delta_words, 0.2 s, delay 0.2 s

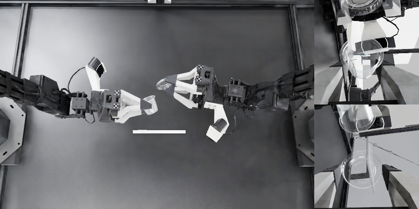R 33 673 251, -98 3 18, -1 -99 13, 46. L -24 673 182, 100 4 -2, 4 -100 -4, 31. Camera 812, 0 96 28, 100 0 0

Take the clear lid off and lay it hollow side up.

R left 2 down 42 near 4 tipnear 37 cw 11 tipright 4 close 2 L left 37 down 27 away 26 tipaway 26 cw 3 tipleft 9 close 3
